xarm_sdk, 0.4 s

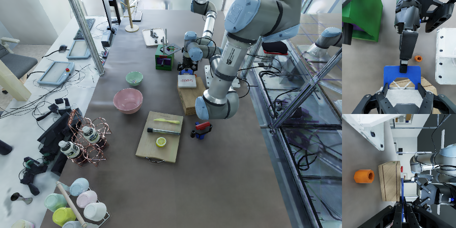R 291 36 93, 7 100 0, 0 0 100, 6. L 292 85 99, 0 0 -100, -100 -2 0, 88. Camera 397 1114 1000, 1 -59 -81, -100 -2 1
right.set_servo_cartesian([291.4, 35.6, 93.4, 89.7, -0.2, 176.2])
right.set_gripper_position(55)
left.set_servo_cartesian([292.2, 85.1, 99.1, 180.0, 0.0, -88.7])
left.set_gripper_position(850)

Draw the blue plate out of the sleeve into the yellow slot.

right.set_servo_cartesian([293.3, -42.5, 95.2, 89.7, -0.2, 176.1])
right.set_gripper_position(0)
left.set_servo_cartesian([292.2, 85.0, 99.2, 180.0, 0.0, -88.7])
